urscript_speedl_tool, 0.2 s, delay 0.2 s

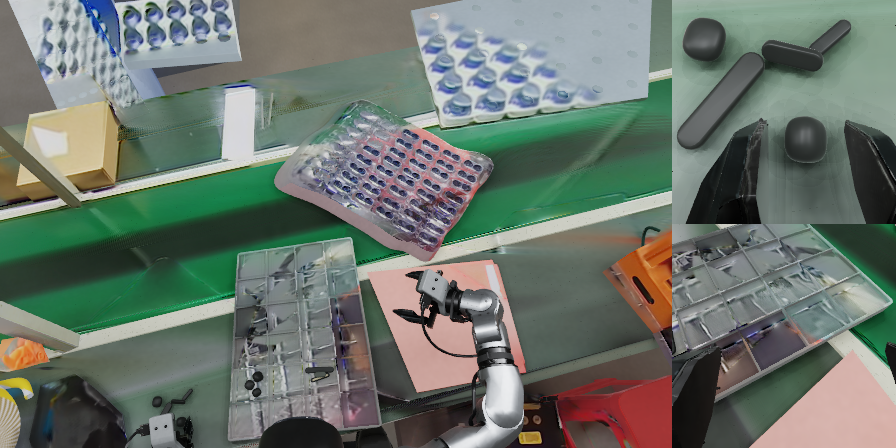R 133 926 293, -80 50 32, 37 1 93, 80. L -376 1119 49, -14 72 68, 98 0 20, 36. Camera 1138, -1 90 45, 100 1 0

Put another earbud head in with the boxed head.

speedl(in_tool([0.000, 0.000, 0.000, 0.00, 0.00, 0.00]), a=5) # right
rq_move(0) # right
speedl(in_tool([-0.011, -0.002, 0.013, 0.00, 0.00, 0.00]), a=5) # left
rq_move(143) # left
